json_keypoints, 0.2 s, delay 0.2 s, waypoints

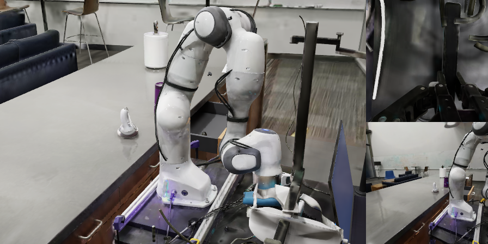R -122 -378 18, -18 -15 -97, -10 99 -13, 18. Camera -1197 -534 865, 85 35 -39, 39 -92 0
{"arm": {"points": [-100.5, -360.3, 134.3, -120.2, -397.0, 20.1, -124.0, -359.4, 15.0]}}

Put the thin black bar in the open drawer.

{"arm": {"points": [-77.8, -355.7, 135.9, -99.3, -383.2, 20.7, -102.4, -363.6, 18.3]}}
